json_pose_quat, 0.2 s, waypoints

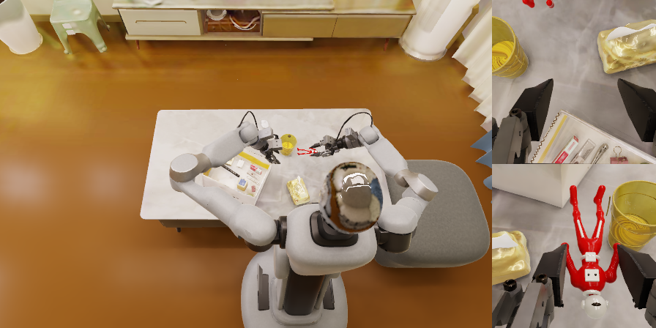R 537 -84 155, 4 82 -57, 100 -4 0, 43. L 476 94 202, 2 -55 -84, -100 -6 1, 60. Camera -263 254 1584, 45 0 -89, 0 -100 0
{"right": {"position": [0.537, -0.084, 0.155], "rotation": [0.319, -0.639, -0.615, -0.335], "gripper": 0.043}, "left": {"position": [0.476, 0.094, 0.202], "rotation": [0.201, 0.697, -0.657, 0.205], "gripper": 0.060}}

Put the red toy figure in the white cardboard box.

{"right": {"position": [0.526, -0.069, 0.156], "rotation": [0.344, -0.589, -0.663, -0.310], "gripper": 0.000}, "left": {"position": [0.482, 0.063, 0.206], "rotation": [0.188, 0.719, -0.637, 0.205]}}
